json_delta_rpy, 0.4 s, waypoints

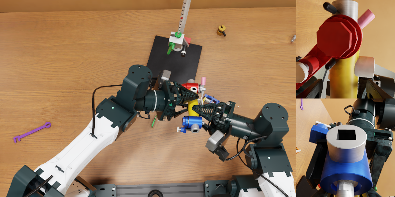R 213 -93 275, 39 91 -11, 36 -4 93, 28. L 244 -85 265, 3 -96 -29, 34 -26 91, 49. Camera 34 43 928, 32 -1 -95, -3 -100 0

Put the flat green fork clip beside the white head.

{"right": {"position": {"x": 0.0, "y": 0.0, "z": -0.1}, "rotation": {"roll": 0.0, "pitch": 0.1, "yaw": 0.0}, "grip": 0.00}, "left": {"position": {"x": -0.6, "y": -1.5, "z": -0.3}, "rotation": {"roll": -0.1, "pitch": 0.1, "yaw": -0.1}, "grip": 0.50}}
